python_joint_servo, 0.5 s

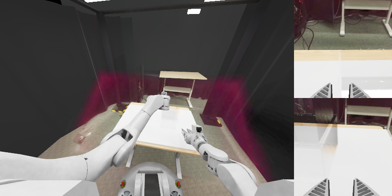R joints -105 -10 5 -137 17 -42 -10, 348 -279 94, 86 -5 -50, -7 -100 -1, 34. L joints 37 -11 34 -83 -42 56 49, 558 -122 187, 77 -15 -62, -20 -98 0, 24. Base. Camera -117 27 664, 87 0 -50, 0 -100 0
right.servo_j([-1.836, -0.171, 0.081, -2.392, 0.291, -0.724, -0.183])
right.gripper.move(0.034)
left.servo_j([0.645, -0.190, 0.597, -1.441, -0.739, 0.979, 0.860])
left.gripper.move(0.024)
base.move(0.000, 0.000, 0.000)

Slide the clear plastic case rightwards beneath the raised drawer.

right.gripper.move(0.036)
left.servo_j([0.649, -0.190, 0.595, -1.463, -0.743, 0.998, 0.877])
left.gripper.move(0.034)
